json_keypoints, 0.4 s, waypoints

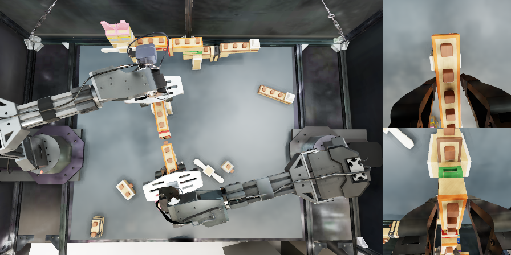R -38 46 157, 34 10 -94, -26 97 1, 31. L 160 89 180, 12 3 -99, 19 -98 -1, 31. Camera 0 0 850, 11 -2 -99, 0 -100 2
{"right": {"points": [-78.4, 34.3, 269.2, -31.7, 21.6, 156.5, -44.6, 70.6, 157.1]}, "left": {"points": [145.7, 84.6, 299.5, 165.3, 63.4, 180.2, 155.3, 113.8, 180.6]}}

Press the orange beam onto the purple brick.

{"right": {"points": [-78.4, 34.4, 269.4, -35.6, 36.6, 156.9, -40.8, 56.0, 157.1]}, "left": {"points": [143.8, 91.6, 304.6, 162.7, 85.8, 185.8, 158.1, 105.3, 185.8]}}
